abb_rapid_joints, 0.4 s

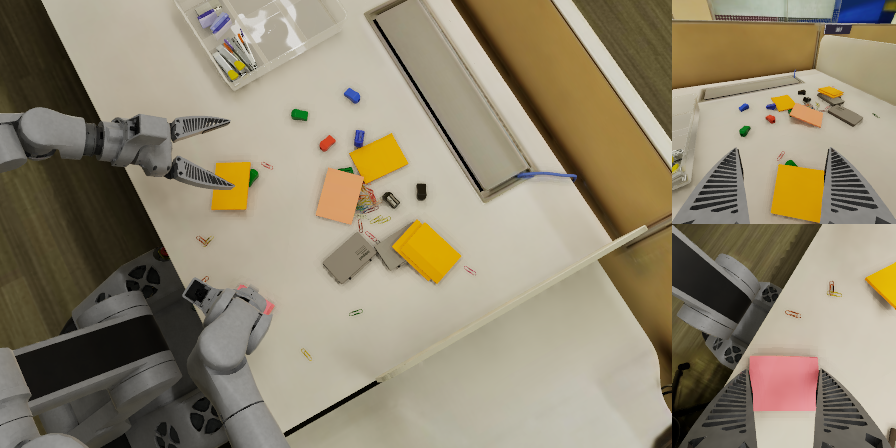R joints 24 -61 -106 -148 3 -55 55, 270 -82 31, -5 19 -98, 87 50 5, 95. L joints 100 15 -15 -153 -10 44 -22, 395 190 105, 78 -33 -53, -39 -92 -1, 119. Camera 364 -300 1330, 12 21 -97, 88 -48 0
T_ROB_R: MoveAbsJ [23.9,-61.1,-105.6,-148.4,2.9,-54.8,55.4], vmax, fine, tool0;
T_ROB_R: g_MoveTo 94.9;
T_ROB_L: MoveAbsJ [100.1,15.4,-15.2,-153.2,-9.9,44.2,-22.0], vmax, fine, tool0;
T_ROB_L: g_MoveTo 119.3;

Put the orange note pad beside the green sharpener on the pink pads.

T_ROB_R: MoveAbsJ [23.8,-61.4,-105.8,-148.5,2.6,-54.1,55.2], vmax, fine, tool0;
T_ROB_R: g_MoveTo 120.0;
T_ROB_L: MoveAbsJ [100.4,23.8,-15.4,-153.0,-9.9,50.0,-27.0], vmax, fine, tool0;
T_ROB_L: g_MoveTo 119.1;
